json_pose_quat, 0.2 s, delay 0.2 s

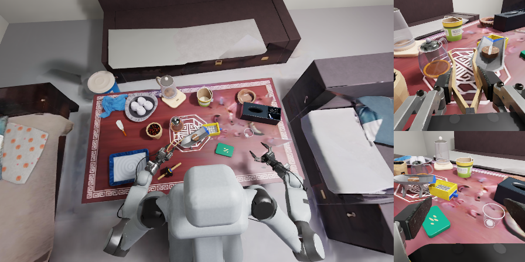R 339 -370 219, 82 51 -26, 53 -85 0, 100. L 404 187 149, 76 -56 -32, -60 -80 -1, 35. Camera 0 40 1411, 37 -2 -93, -7 -100 0
{"right": {"position": [0.339, -0.370, 0.219], "rotation": [0.168, -0.763, -0.219, -0.585], "gripper": 0.100}, "left": {"position": [0.404, 0.187, 0.149], "rotation": [0.179, 0.770, -0.261, 0.554], "gripper": 0.035}}

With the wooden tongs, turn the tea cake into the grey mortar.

{"right": {"rotation": [0.167, -0.763, -0.219, -0.585]}, "left": {"position": [0.357, 0.293, 0.164], "rotation": [0.028, 0.805, -0.055, 0.589], "gripper": 0.034}}
